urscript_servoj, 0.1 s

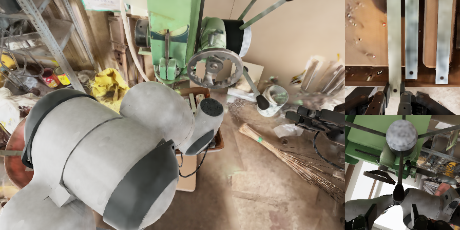R joints 68 -52 -89 -144 50 117 -53, 453 -194 518, 18 98 10, 28 5 -96, 58. L joints -22 23 -7 -136 7 156 -52, 430 42 157, -2 3 -100, 29 -96 -3, 20. Camera 107 87 1040, 47 8 -88, 18 -98 0
servoj([1.1948, -0.9120, -1.5606, -2.5053, 0.8672, 2.0454, -0.9293]) # right
rq_move(90) # right
servoj([-0.3817, 0.4020, -0.1143, -2.3723, 0.1299, 2.7301, -0.9057]) # left
rq_move(197) # left

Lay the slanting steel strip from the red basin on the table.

servoj([1.1944, -0.9120, -1.5598, -2.5053, 0.8672, 2.0454, -0.9284]) # right
rq_move(89) # right
servoj([-0.3721, 0.4104, -0.1241, -2.3556, 0.1209, 2.7091, -0.8915]) # left
rq_move(255) # left
